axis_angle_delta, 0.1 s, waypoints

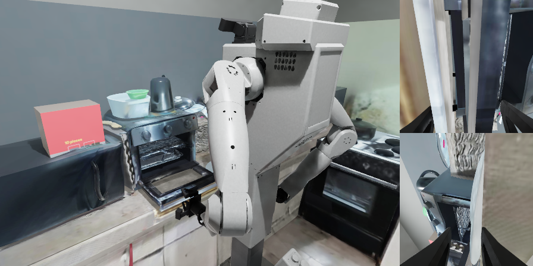R 182 -193 5, 92 23 32, 31 8 -95, 32. L 219 240 30, 100 1 9, -9 0 100, 68. Camera -585 805 708, 72 -60 -34, -64 -77 0

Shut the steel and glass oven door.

right position: -2.9 -0.9 -1.3; rotation: -0.23 0.96 -0.13 1.4; gripper: 3.6
left position: 0.4 0.1 7.3; rotation: 0.25 0.96 0.11 1.1; gripper: 6.2
